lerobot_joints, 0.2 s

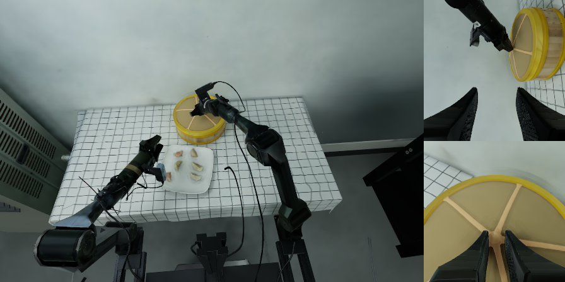R joints 29 129 -109 -2 28 1, 535 9 131, 62 35 -70, 49 -87 0, 18. L joints -6 64 -14 37 -45 62, 294 168 219, 85 -51 -12, -11 6 -99, 41. Camera -176 -9 916, 55 -3 -83, -8 -100 -2
{"right_j1.pos": 29.1, "right_j2.pos": 129.2, "right_j3.pos": -108.9, "right_j4.pos": -1.8, "right_j5.pos": 27.8, "right_j6.pos": 1.1, "right_grip.pos": 18, "left_j1.pos": -5.7, "left_j2.pos": 64.4, "left_j3.pos": -14.3, "left_j4.pos": 37.5, "left_j5.pos": -45.3, "left_j6.pos": 62.2, "left_grip.pos": 42}

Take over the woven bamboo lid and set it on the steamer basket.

{"right_j1.pos": 29.2, "right_j2.pos": 129.5, "right_j3.pos": -108.9, "right_j4.pos": -2.1, "right_j5.pos": 28.1, "right_j6.pos": 1.3, "right_grip.pos": 36, "left_j1.pos": -5.7, "left_j2.pos": 64.4, "left_j3.pos": -14.3, "left_j4.pos": 37.5, "left_j5.pos": -45.3, "left_j6.pos": 62.2, "left_grip.pos": 42}
